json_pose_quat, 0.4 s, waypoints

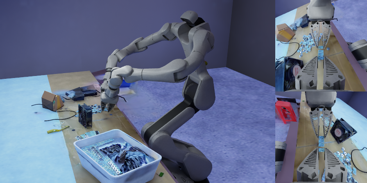R 551 -75 60, 32 57 -76, 95 -23 22, 26. L 564 -4 73, 7 -57 -82, -94 23 -24, 26. Camera 969 1685 823, -32 -88 -34, -94 34 0
{"right": {"position": [0.551, -0.075, 0.060], "rotation": [0.120, -0.715, -0.607, -0.326], "gripper": 0.026}, "left": {"position": [0.564, -0.004, 0.073], "rotation": [0.148, 0.561, -0.771, 0.261], "gripper": 0.026}}

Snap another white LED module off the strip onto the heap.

{"right": {"position": [0.549, -0.106, 0.032], "rotation": [0.191, -0.731, -0.571, -0.321], "gripper": 0.000}, "left": {"position": [0.564, -0.005, 0.073], "rotation": [0.148, 0.562, -0.771, 0.262], "gripper": 0.000}}
